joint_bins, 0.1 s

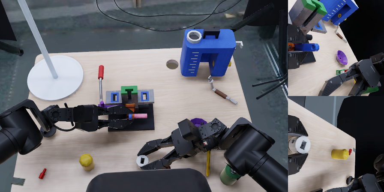R joints -12 -43 34 -105 -16 10 66, 331 -16 33, -16 85 -50, 99 17 -2, 38. L joints -52 50 -75 -85 20 -17 -32, 473 25 68, 23 -86 -45, -87 2 -49, 16. Camera 19 0 906, 54 -3 -84, -5 -100 0

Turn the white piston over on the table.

125 122 126 112 127 142 128 0 128 128 128 128 128 128 128 0
